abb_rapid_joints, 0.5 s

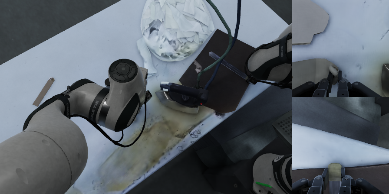R joints -11 10 -18 -160 15 169 120, 316 -505 16, 0 0 -100, -27 96 0, 27. L joints 2 40 -37 -116 36 146 -54, 480 -47 15, -1 -6 -100, -8 -99 6, 14. Camera 270 55 813, 27 -18 -95, -57 -82 0
T_ROB_R: MoveAbsJ [-11.0,9.9,-17.5,-159.7,15.4,169.0,120.1], vmax, fine, tool0;
T_ROB_R: g_MoveTo 27.0;
T_ROB_L: MoveAbsJ [2.1,39.9,-36.9,-116.1,36.2,145.5,-54.3], vmax, fine, tool0;
T_ROB_L: g_MoveTo 14.1;

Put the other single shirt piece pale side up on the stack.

T_ROB_R: g_MoveTo 0.3;
T_ROB_L: MoveAbsJ [7.1,33.6,-41.7,-118.9,31.4,141.5,-50.9], vmax, fine, tool0;
T_ROB_L: g_MoveTo 0.0;
